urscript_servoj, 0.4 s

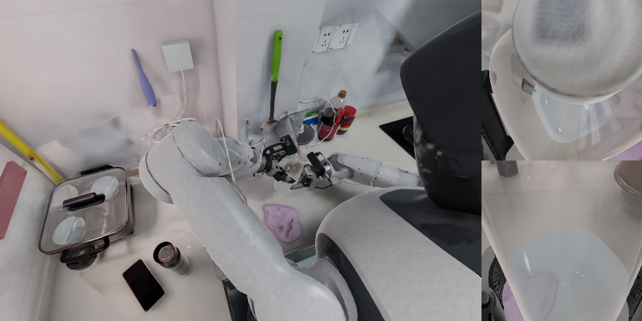R joints -54 -47 36 -89 -56 -47 -16, 379 -5 368, 9 100 -3, 100 -9 0, 87. L joints 139 67 -117 -101 9 -29 26, 377 3 433, -7 -81 -58, -100 8 0, 92. Camera 18 320 1071, 58 -20 -79, -34 -94 -1
servoj([-0.9434, -0.8169, 0.6271, -1.5527, -0.9785, -0.8156, -0.2727]) # right
rq_move(70) # right
servoj([2.4203, 1.1774, -2.0448, -1.7629, 0.1582, -0.5137, 0.4575]) # left
rq_move(60) # left

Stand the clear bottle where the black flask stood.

servoj([-0.9417, -0.8168, 0.6267, -1.5520, -0.9754, -0.8170, -0.2708]) # right
rq_move(1) # right
servoj([2.4204, 1.1772, -2.0449, -1.7633, 0.1589, -0.5135, 0.4559]) # left
rq_move(145) # left
